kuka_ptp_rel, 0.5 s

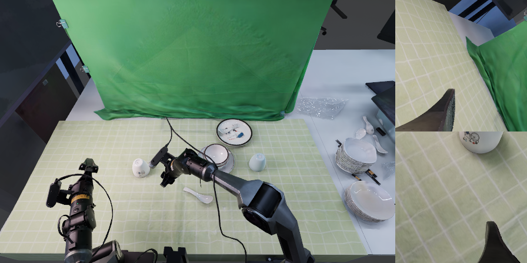R joints 53 120 -99 -4 40 -7, 300 135 113, 26 38 -89, 88 -47 5, 41. L joints 25 36 -17 -3 4 -52, 229 408 216, 85 40 -33, 49 -41 77, 98. Camera -104 -9 875, 63 4 -77, 6 -100 -1

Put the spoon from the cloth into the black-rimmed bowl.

R: PTP_REL {A1 -1.81, A2 -2.88, A3 3.39, A4 -0.23, A5 11.62, A6 -2.78}
R: GRIP(39.9)
L: GRIP(98.6)
